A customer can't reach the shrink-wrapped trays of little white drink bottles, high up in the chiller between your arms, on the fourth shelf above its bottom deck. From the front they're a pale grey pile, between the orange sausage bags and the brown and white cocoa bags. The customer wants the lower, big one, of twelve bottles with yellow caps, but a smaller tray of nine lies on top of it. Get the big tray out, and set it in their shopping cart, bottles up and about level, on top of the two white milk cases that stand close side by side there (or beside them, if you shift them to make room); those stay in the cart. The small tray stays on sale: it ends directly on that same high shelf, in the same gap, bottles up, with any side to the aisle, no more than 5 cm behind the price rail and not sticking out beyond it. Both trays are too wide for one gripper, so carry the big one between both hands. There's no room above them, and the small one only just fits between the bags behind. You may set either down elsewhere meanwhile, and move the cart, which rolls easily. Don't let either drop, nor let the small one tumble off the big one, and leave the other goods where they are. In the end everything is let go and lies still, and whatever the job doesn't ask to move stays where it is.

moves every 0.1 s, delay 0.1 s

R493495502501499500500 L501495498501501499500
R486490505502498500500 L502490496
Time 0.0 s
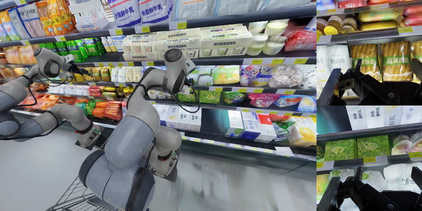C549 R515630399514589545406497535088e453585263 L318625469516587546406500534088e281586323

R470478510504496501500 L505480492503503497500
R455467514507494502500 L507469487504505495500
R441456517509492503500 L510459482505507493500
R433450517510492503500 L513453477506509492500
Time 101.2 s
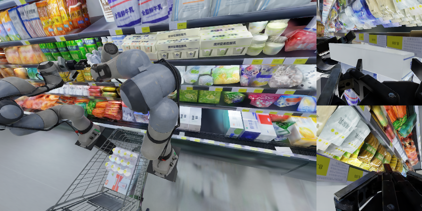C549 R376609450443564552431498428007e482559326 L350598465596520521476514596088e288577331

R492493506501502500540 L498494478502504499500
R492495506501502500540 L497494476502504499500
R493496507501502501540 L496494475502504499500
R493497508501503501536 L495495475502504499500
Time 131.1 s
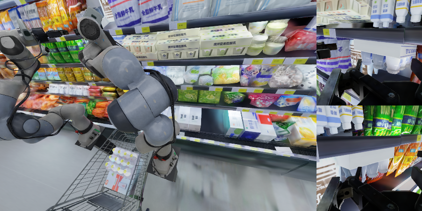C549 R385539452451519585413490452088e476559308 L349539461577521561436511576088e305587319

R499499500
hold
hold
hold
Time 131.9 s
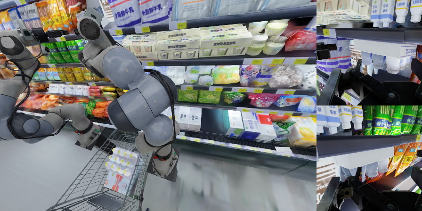C549 R384539452451519585413490452088e476559308 L349539461577521561436511576088e305587319

done
